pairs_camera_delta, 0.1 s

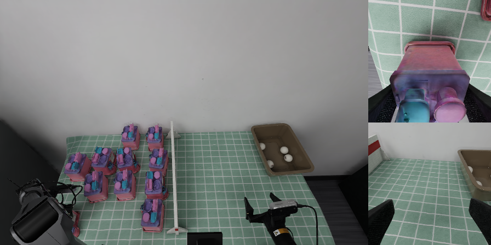R 289 293 733, -12 -47 87, 99 -13 6, 100. L -509 394 788, 2 76 65, 99 -8 7, 76. Camera 919, -1 -66 -75

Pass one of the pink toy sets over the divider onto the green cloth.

R: position x=-54 y=-34 z=-12 rotation rx=-6.3 ry=-5.6 rz=-16.8 | L: position x=+0 y=-11 z=-12 rotation rx=+0.3 ry=-0.1 rz=+0.2 grip=-16
